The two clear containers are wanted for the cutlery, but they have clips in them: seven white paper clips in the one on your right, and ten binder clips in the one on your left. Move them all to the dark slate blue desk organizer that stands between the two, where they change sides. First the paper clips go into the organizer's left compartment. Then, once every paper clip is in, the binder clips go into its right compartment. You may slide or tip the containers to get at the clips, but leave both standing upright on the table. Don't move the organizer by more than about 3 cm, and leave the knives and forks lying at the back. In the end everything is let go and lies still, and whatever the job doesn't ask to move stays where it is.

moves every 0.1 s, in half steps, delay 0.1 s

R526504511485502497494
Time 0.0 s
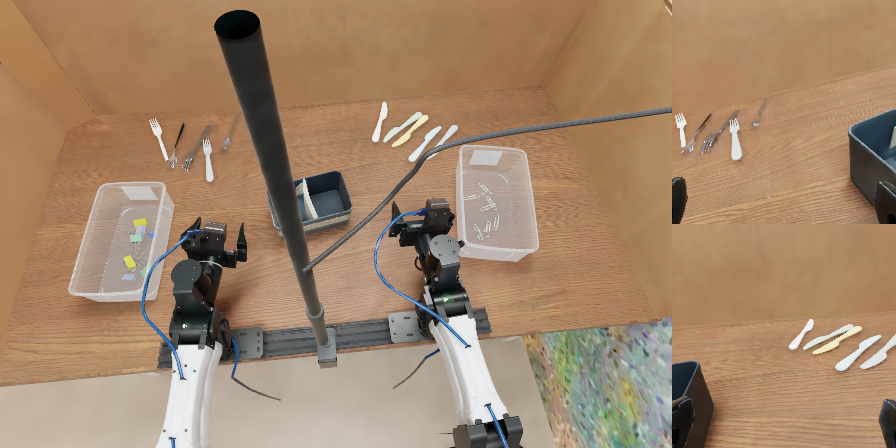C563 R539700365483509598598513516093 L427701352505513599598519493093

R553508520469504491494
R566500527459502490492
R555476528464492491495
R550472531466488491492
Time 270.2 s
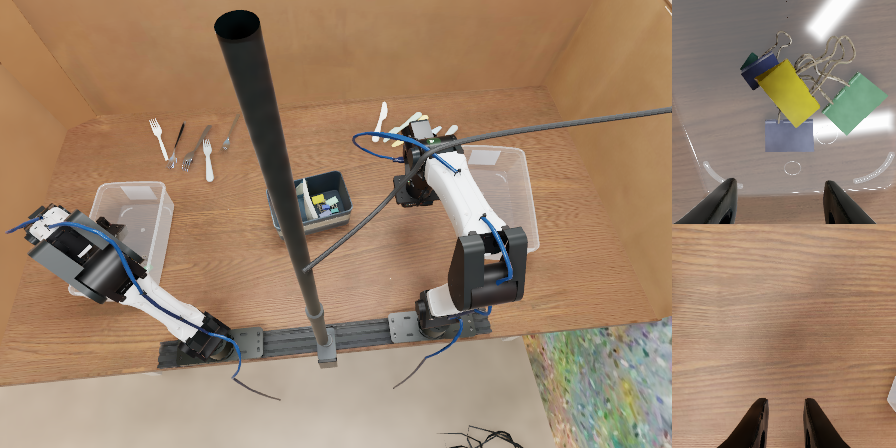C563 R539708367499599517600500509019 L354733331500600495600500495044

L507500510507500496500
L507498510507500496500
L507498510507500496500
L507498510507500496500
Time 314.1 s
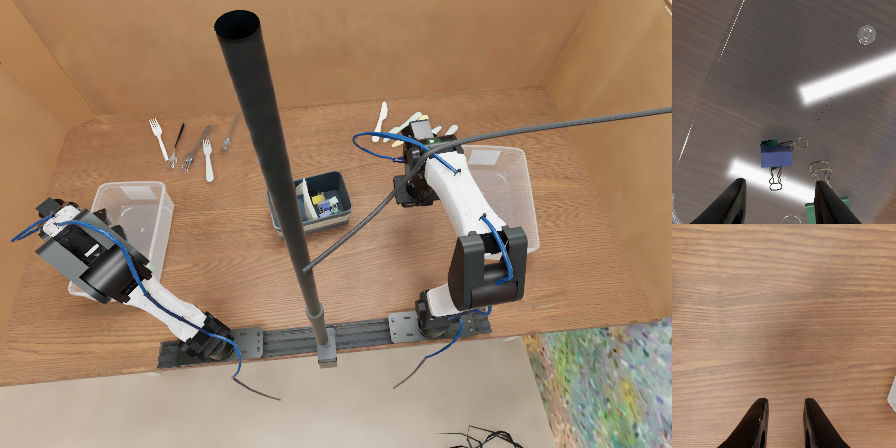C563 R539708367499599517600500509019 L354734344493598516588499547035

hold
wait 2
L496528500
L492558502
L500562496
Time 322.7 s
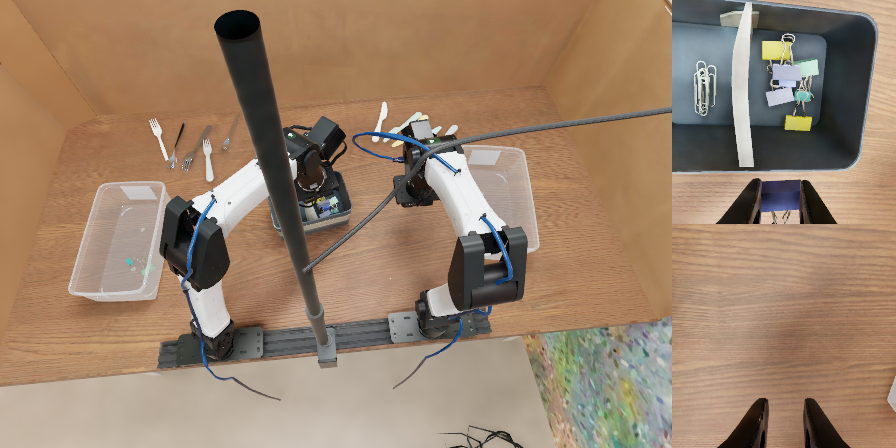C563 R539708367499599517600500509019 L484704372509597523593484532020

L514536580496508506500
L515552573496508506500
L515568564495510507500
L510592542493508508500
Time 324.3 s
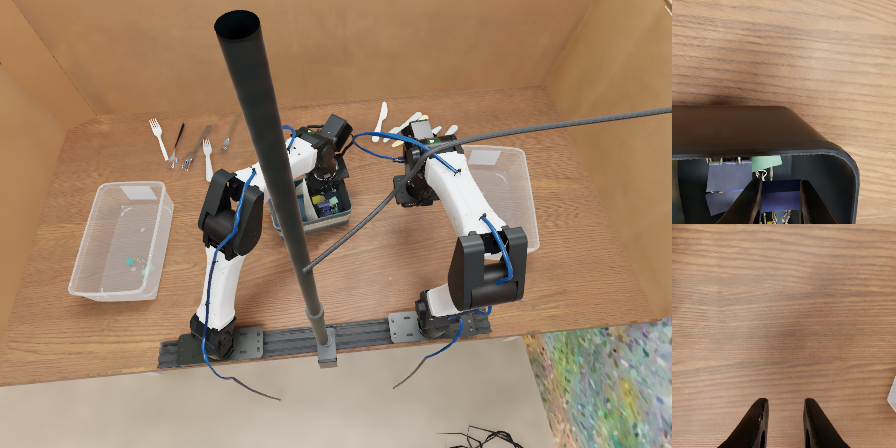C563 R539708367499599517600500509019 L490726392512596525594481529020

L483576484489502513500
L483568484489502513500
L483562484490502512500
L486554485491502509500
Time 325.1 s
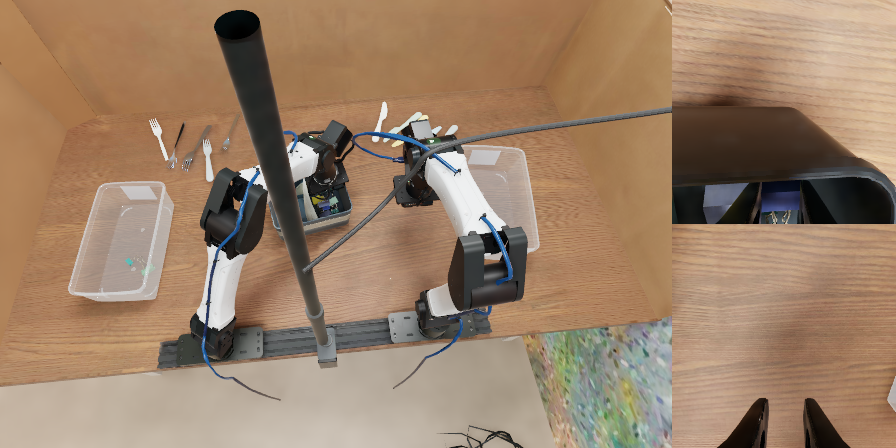C563 R539708367499599517600500509019 L489731391511597523594482529020

L489530492495502507500
L491514496
L496502500
hold
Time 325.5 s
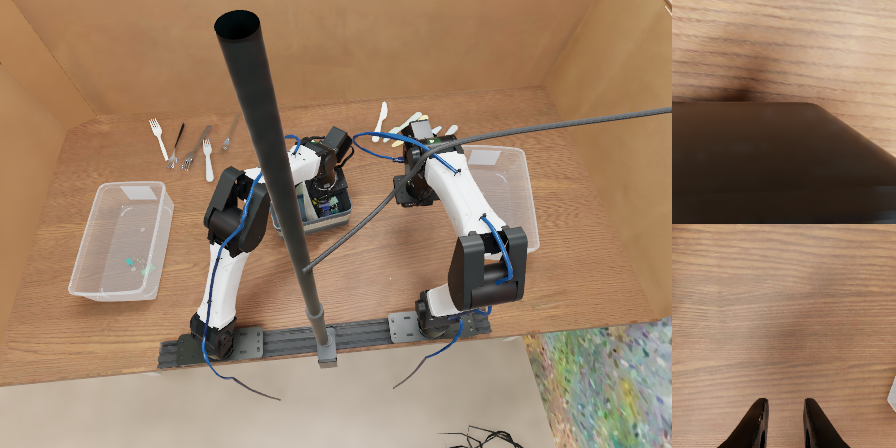C563 R539708367499599517600500509019 L488735390508598520595486529020

hold
hold
hold
L501498502500500500514
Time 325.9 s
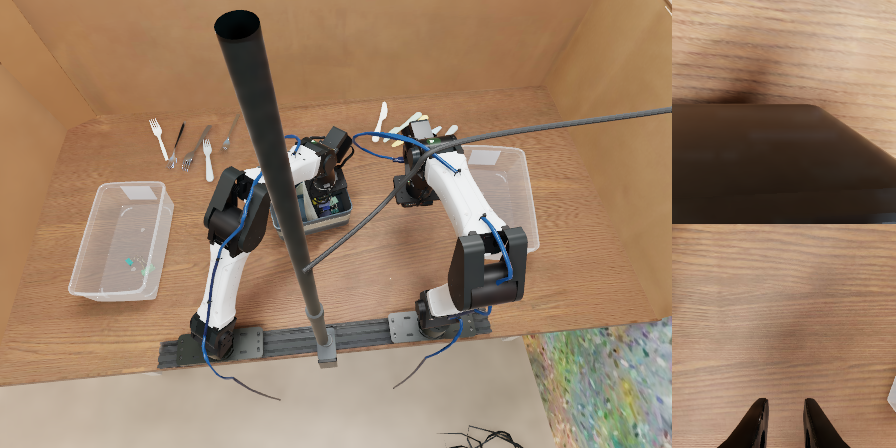C563 R539708367499599517600500509019 L488735390507598520595487529020

L501498502500500500510
hold
hold
hold
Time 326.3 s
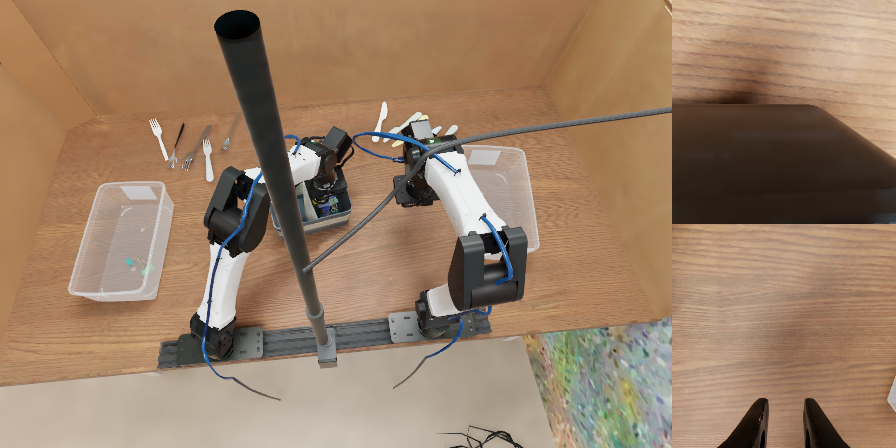C563 R539708367499599517600500509019 L488735390507598520595487529030

hold
hold
L501454502
L501408502
L506384512507500496500
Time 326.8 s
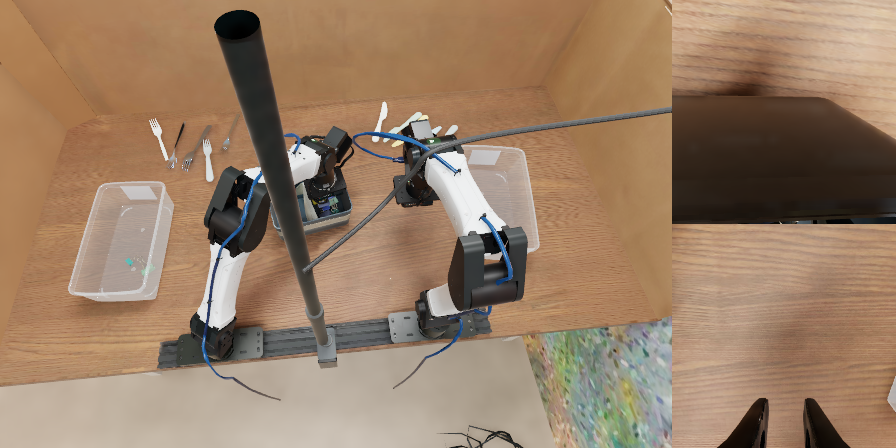C563 R539708367499599517600500509019 L487734388505598517595490529030

L511378517512500492500
L492388506510502493500
L476390501510506493500
L453402492510510493500
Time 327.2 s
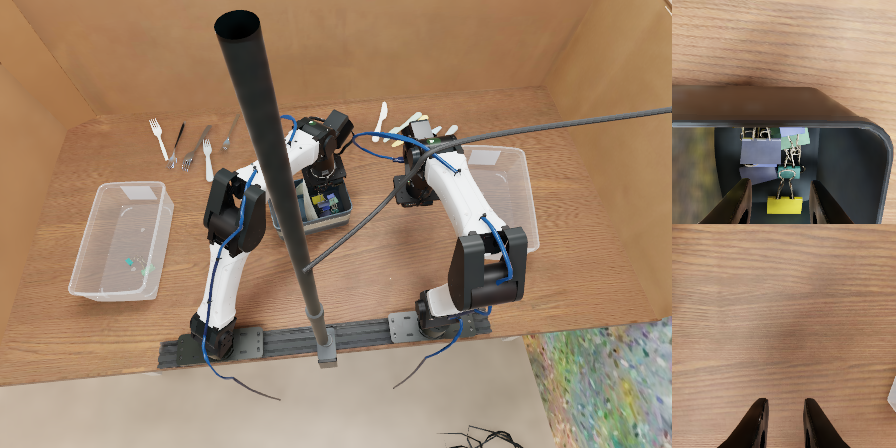C563 R539708367499599517600500509019 L485722388503599515595492529030

L442410487511516490500
L431430475507520492500
L427456463501524493500
L431472461499526494500
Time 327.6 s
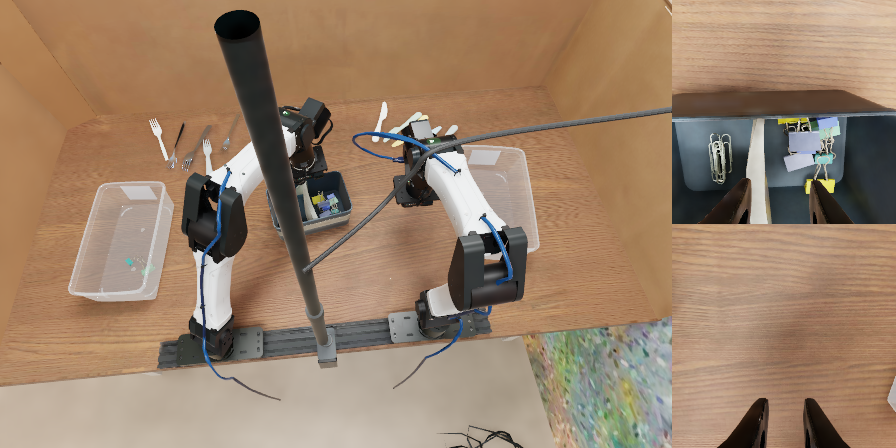C563 R539708367499599517600500509019 L474713387505599516597492524030

L432476463501528493500
L434474464504528494500
L434472464504528494500
L434472464504528494500
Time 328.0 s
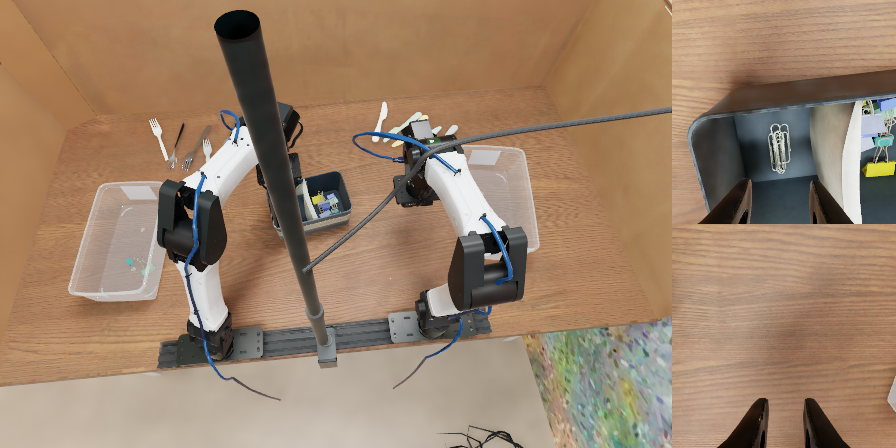C563 R539708367499599517600500509019 L459713382505599512599493515030

L433476465504528494500
L434478464502528495500
L434478464502528495500
L432480461502530495500
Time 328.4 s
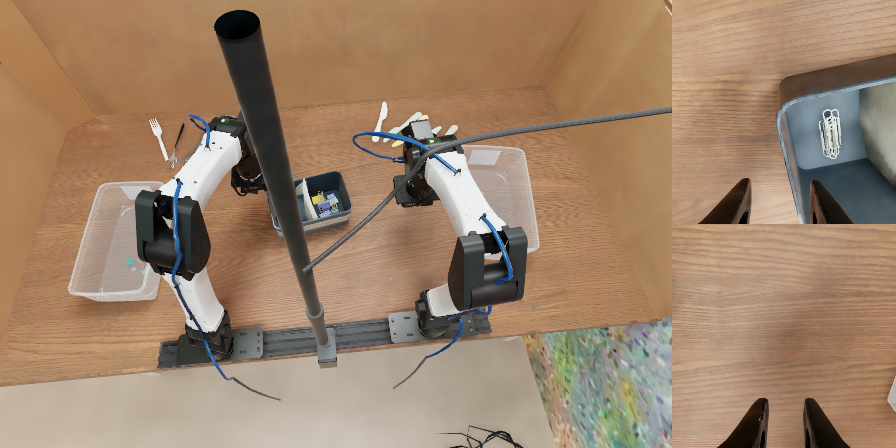C563 R539708367499599517600500509019 L445712378506599509600494506030

L434480460502530495500
L434480460503530496500
L437482460503530496500
L436484459503530496500
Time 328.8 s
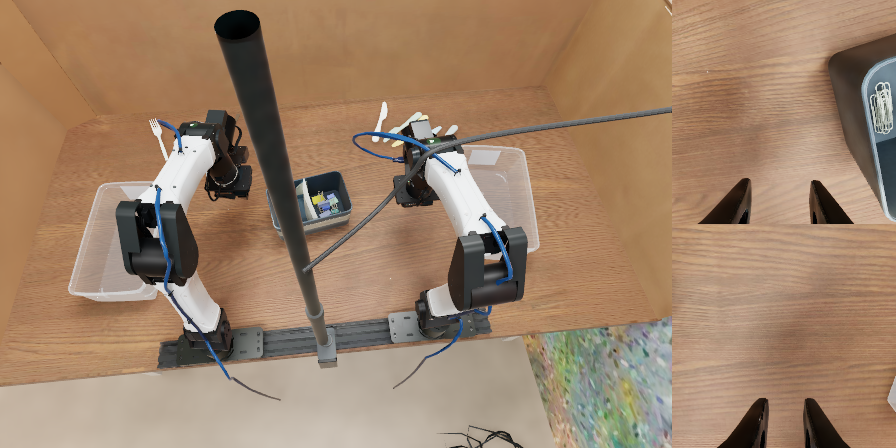C563 R539708367499599517600500509019 L431712373506600506600494495030

L435484461503530496500
L435484461503530496500
L438484462503530496500
L438484462505530497500
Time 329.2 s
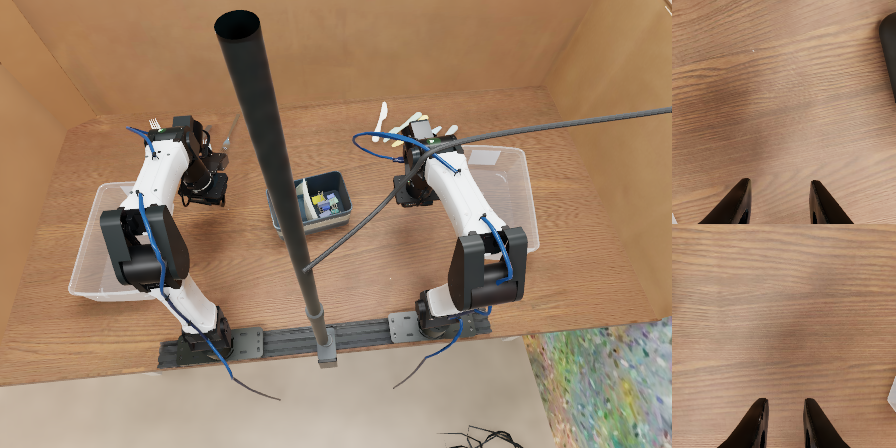C563 R539708367499599517600500509019 L417711368506600503599494486030

L438484462505530497500
L439484464505530497500
L437486465504530498500
L438486467504530500500
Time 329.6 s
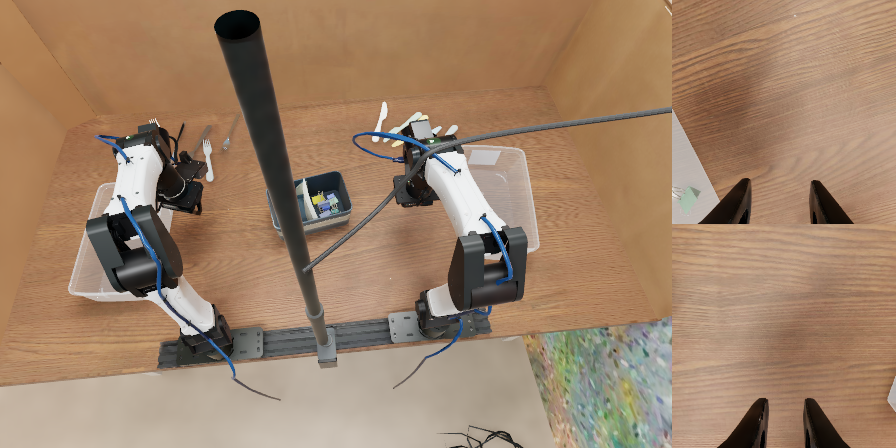C563 R539708367499599517600500509019 L405711364506600501597494477030

L435486470504530500500
L433486474505530502500
L427486477505530502500
L427488481504530503500
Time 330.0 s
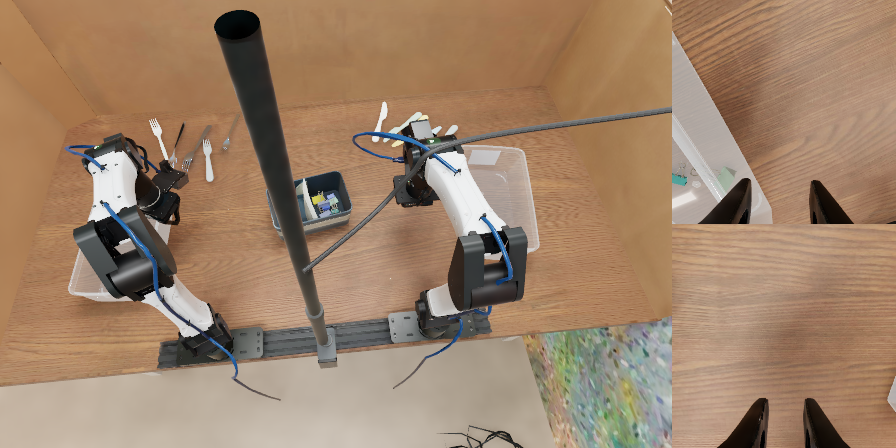C563 R539708367499599517600500509019 L391711357506600499594494466030

L426490479504530503500
L425492480504530503500
L425490480505530504500
L425492480503530505500
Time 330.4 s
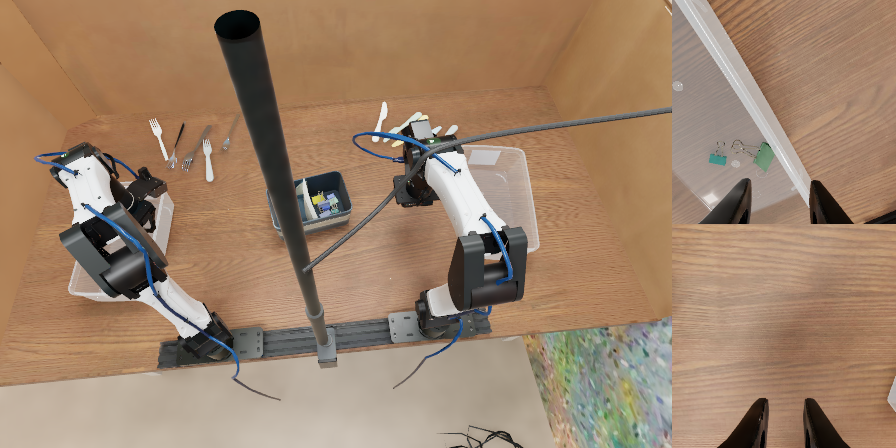C563 R539708367499599517600500509019 L377711352505600498590495456030

L425492480502530504500
L425494480502528504500
L426504482503528505500
L430512482503528505500
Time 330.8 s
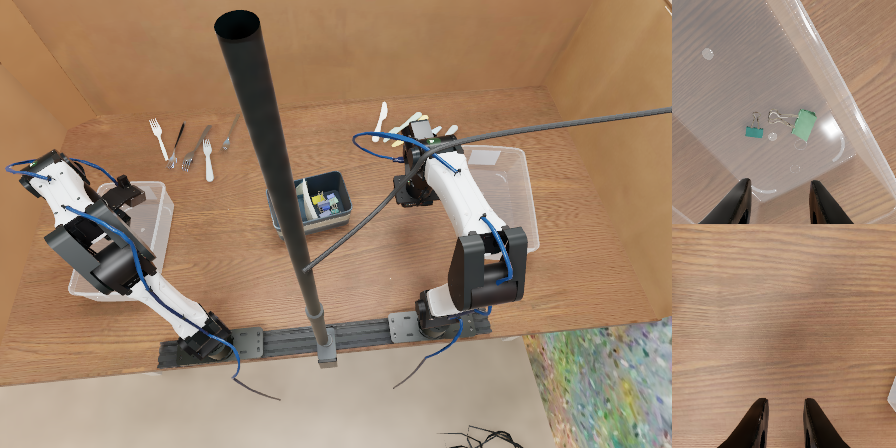C563 R539708367499599517600500509019 L363711347503600497584496447030

L441532485502526504500
L449550493505522504500
L472558499504516503500
L498562496501510497500
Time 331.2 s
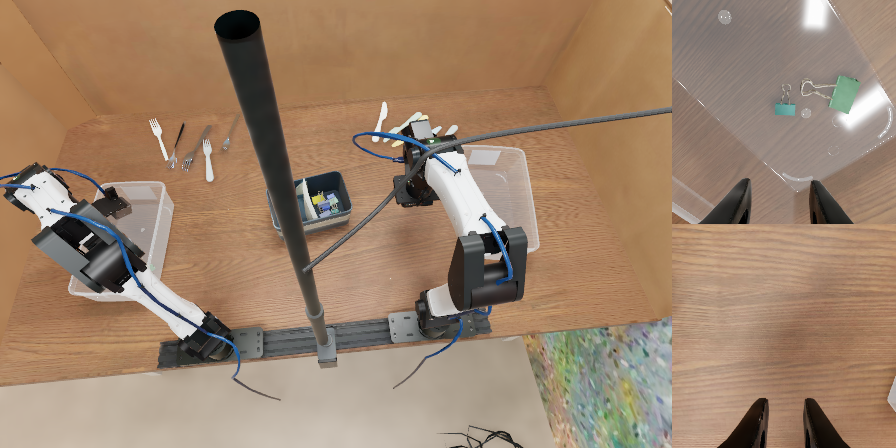C563 R539708367499599517600500509019 L352717345499600497579499438030

L512560496499506494500
L513550498500504496500
L511542499
L511534499
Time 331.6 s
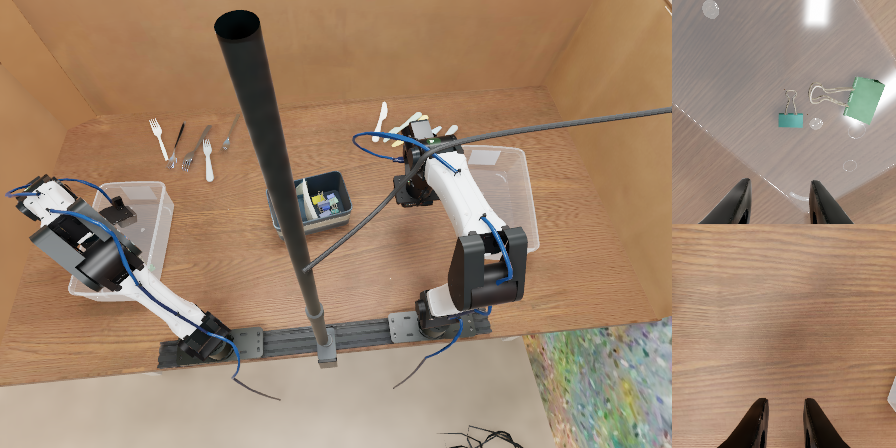C563 R539708367499599517600500509019 L351726344499600497577499436030

L511526499
L511524499
L511522499
L511524499
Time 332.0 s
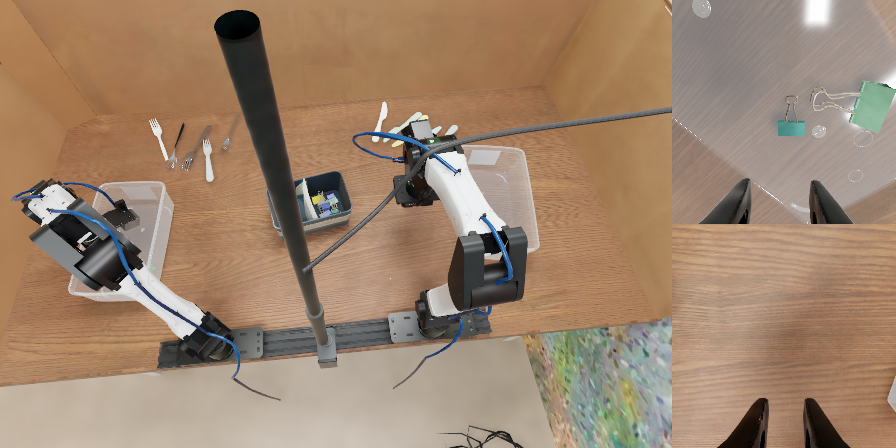C563 R539708367499599517600500509019 L351729344498600497576499435030

L513526498
L511524499
L513518498
L511512499
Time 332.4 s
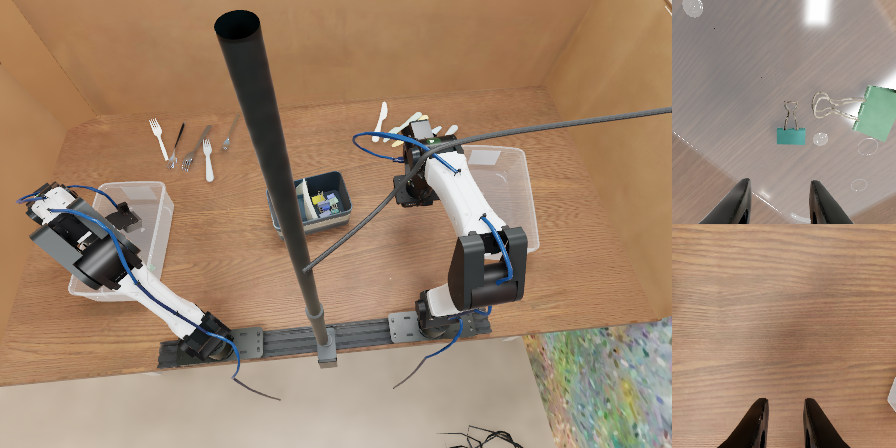C563 R539708367499599517600500509019 L351732344499600496576499435030

L511510499
L509508500
L511508499
L509508500
L509506500
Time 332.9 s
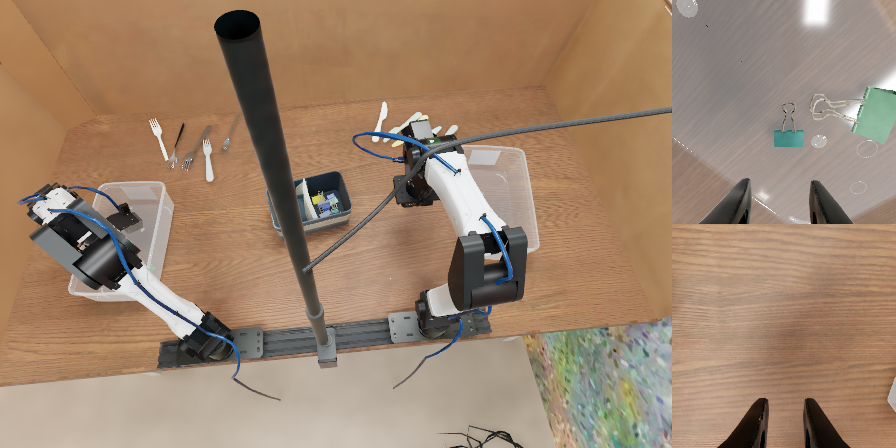C563 R539708367499599517600500509019 L352733344499600496576498435030

L506502504
L505500504
L503498505
L502498504
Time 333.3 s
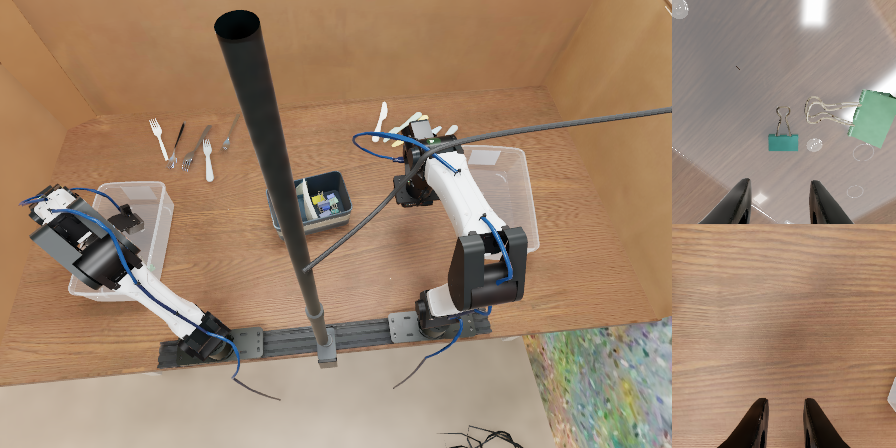C563 R539708367499599517600500509019 L352733344500600496576498435030

hold
hold
hold
hold
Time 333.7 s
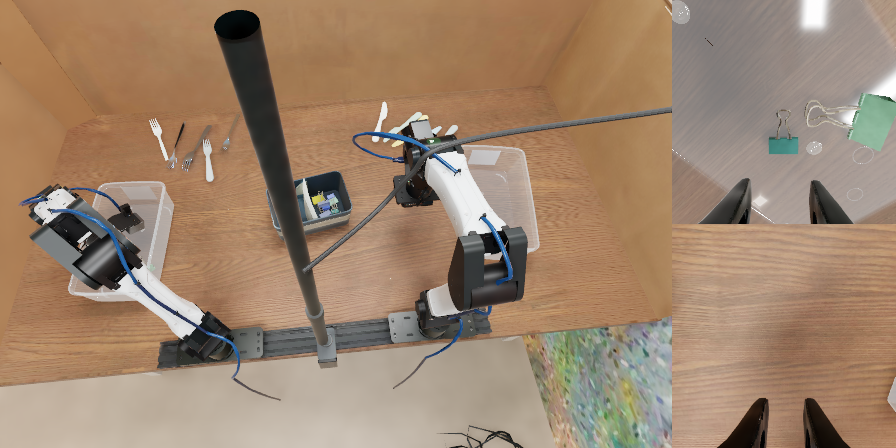C563 R539708367499599517600500509019 L352733344501600497576498435030

L500530500500498500504
L501558497
L507572492
L511562490496498493500
L507544492497498495500
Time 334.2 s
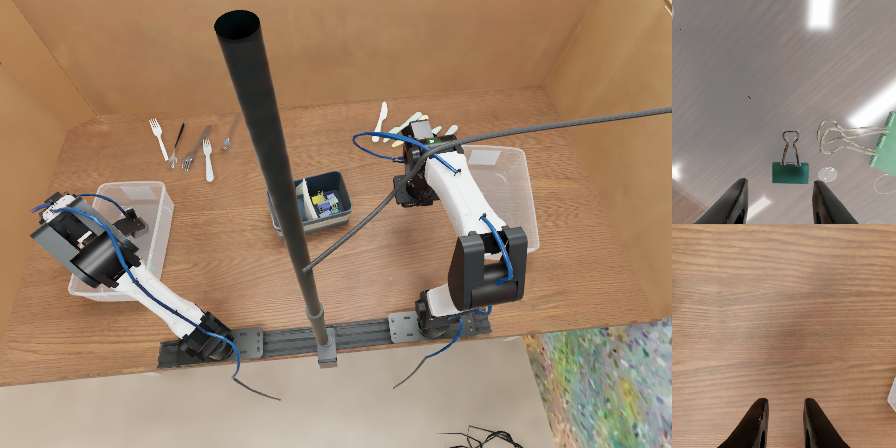C563 R539708367499599517600500509019 L352741344499600498576499435033

L503522496
L503512496
L503508496
L503506496
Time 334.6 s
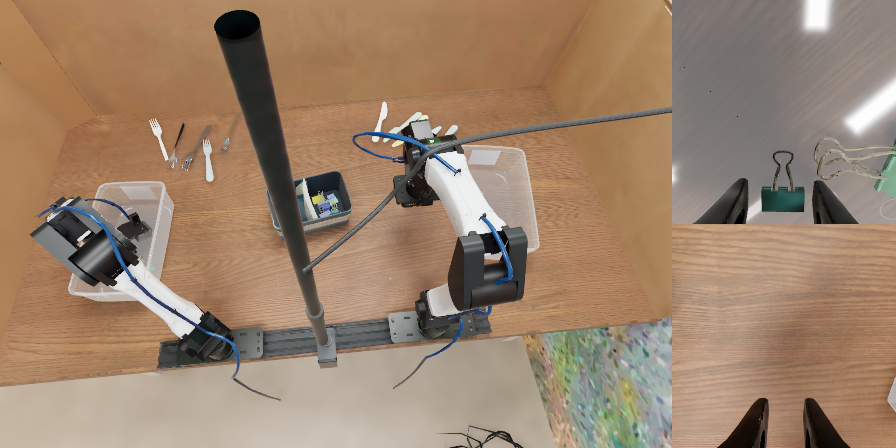C563 R539708367499599517600500509019 L353745344500600498576499435033

L503506496
L501506497
L501506497497498499495
L501506497497498499495
L501506497497498499492
L499506498500500500492
L499506498500500500492
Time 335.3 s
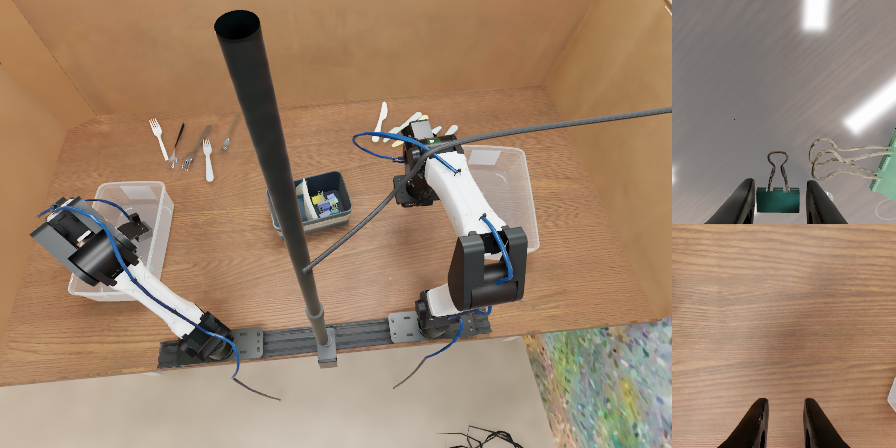C563 R539708367499599517600500509019 L353745344501600498576498435025

L499506498500500500492
L500506500500498500492
L500506500500498500492
L500506500498500501495
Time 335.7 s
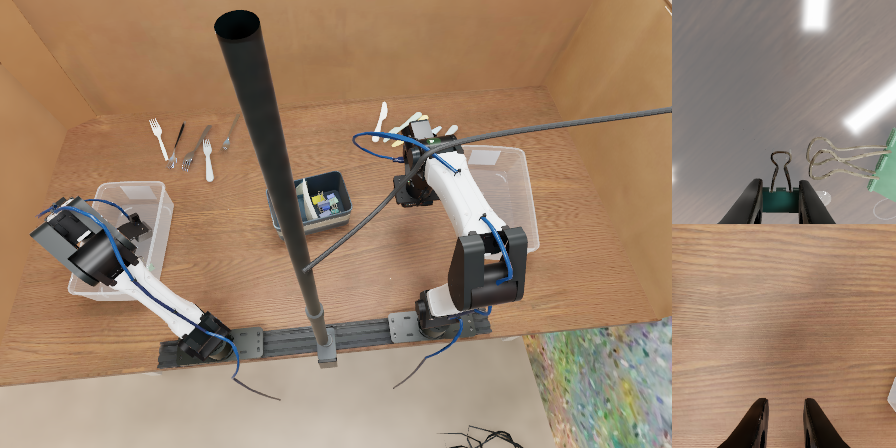C563 R539708367499599517600500509019 L353745344501600498576498436019

L500506500498500501495
L500494500500500500506
L500482500
L500438500
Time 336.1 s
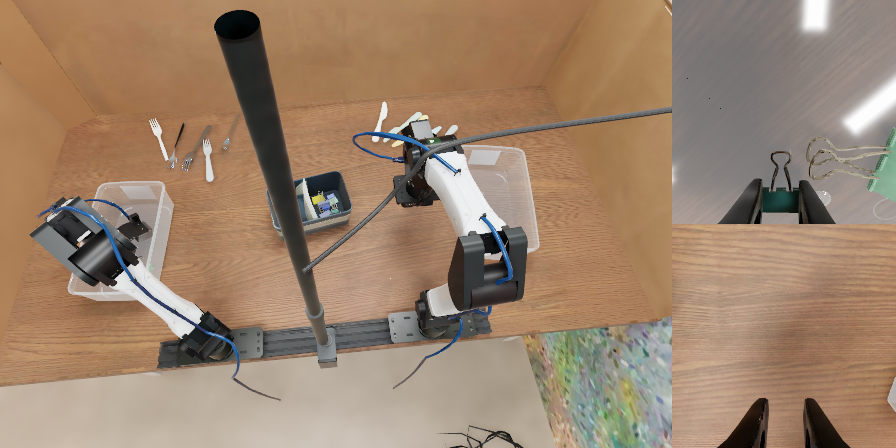C563 R539708367499599517600500509019 L353745344501600498576498436019

L498394501
L484352513511500503500
L468324525521498510500
L468358525523500513500
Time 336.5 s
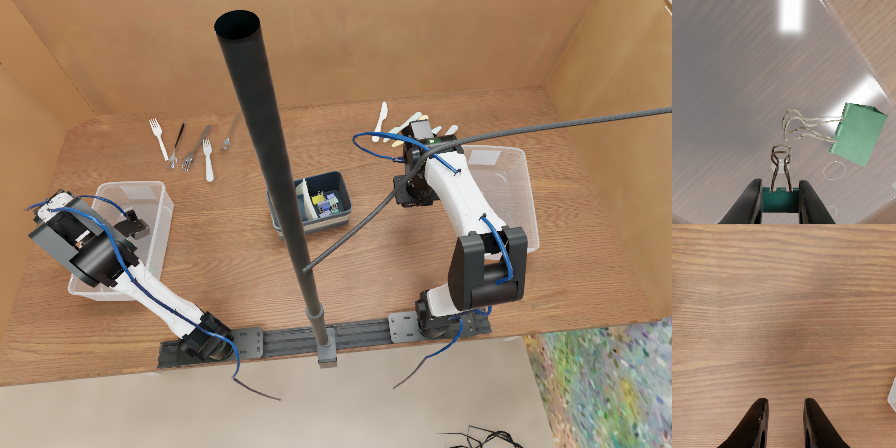C563 R539708367499599517600500509019 L356735341509599492576488437019

L478392523520502512500
L492416515514504506500
L493430513513504507500
L487440514514504511500
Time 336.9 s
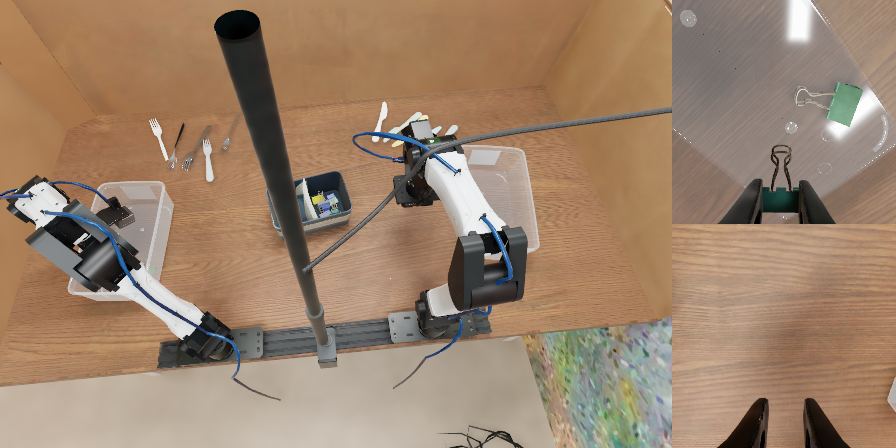C563 R539708367499599517600500509019 L354723343509600498578492437019

L491448509512504510500
L491450509510504511500
L492450511510504511500
L492450511510504511500
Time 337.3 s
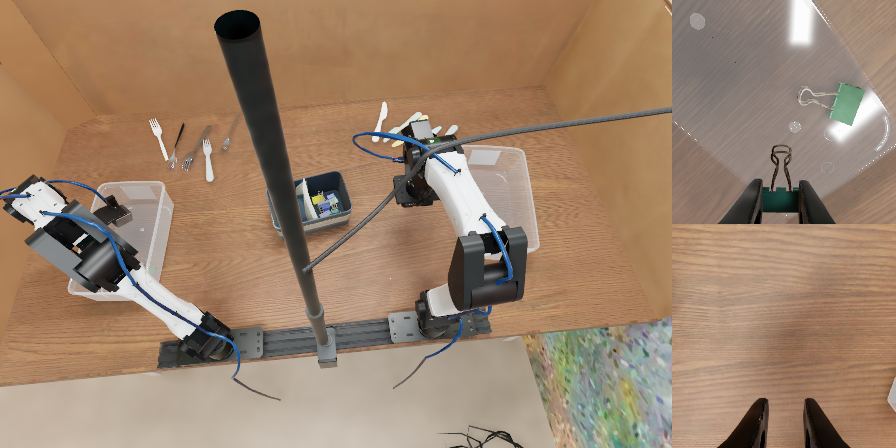C563 R539708367499599517600500509019 L353723343509600499578492437019

L493454508507504510500
L496470506505502506500
L499488503
hold
